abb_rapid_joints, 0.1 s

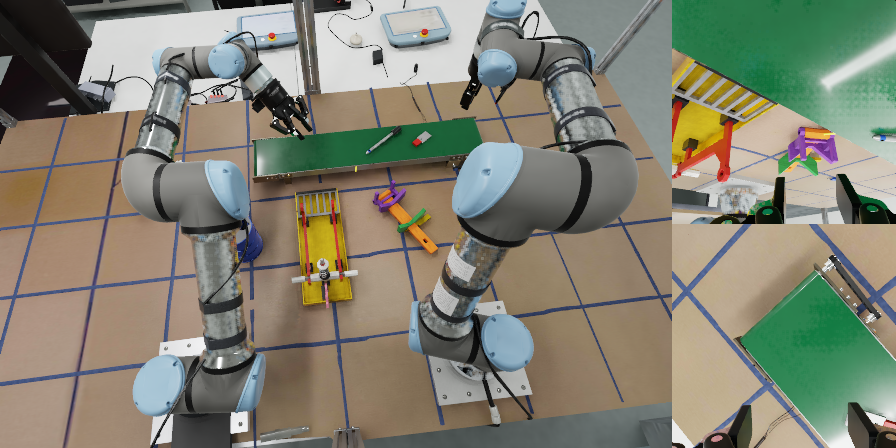R joints 71 -68 80 -112 -94 112, 689 -486 241, 12 -10 -99, -76 64 -16, 66. L joints -96 -143 -40 -121 54 -41, 667 24 192, -49 -55 -67, 74 -67 1, 37. Camera -36 -11 1019, 42 -3 -91, -11 -99 -2
T_ROB_R: MoveAbsJ [71.4,-67.9,79.7,-111.6,-94.0,112.5], vmax, fine, tool0;
T_ROB_R: g_MoveTo 66.3;
T_ROB_L: MoveAbsJ [-95.6,-143.1,-39.6,-120.7,54.2,-40.9], vmax, fine, tool0;
T_ROB_L: g_MoveTo 37.4;

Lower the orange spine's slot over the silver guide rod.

T_ROB_R: MoveAbsJ [71.4,-67.8,79.8,-111.7,-94.0,112.5], vmax, fine, tool0;
T_ROB_R: g_MoveTo 65.8;
T_ROB_L: MoveAbsJ [-101.0,-140.4,-43.1,-115.4,57.0,-33.9], vmax, fine, tool0;
T_ROB_L: g_MoveTo 37.9;
